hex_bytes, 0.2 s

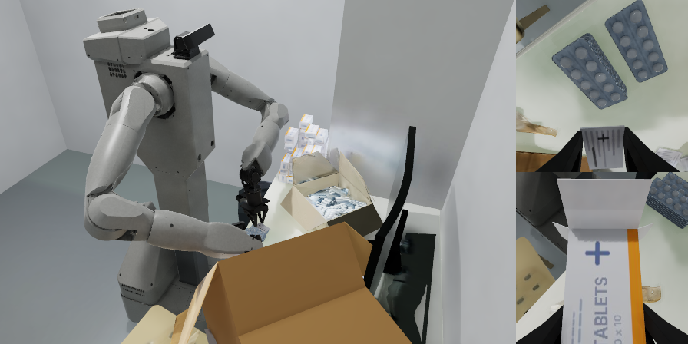R -60 1038 994, -21 77 61, 94 -1 35, 51. L 2 1052 1178, 16 97 -21, 79 1 62, 32. Camera 1134, 0 56 83, 100 0 0

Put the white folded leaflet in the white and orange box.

81283080680080080078690E78177C8567BB907AB4
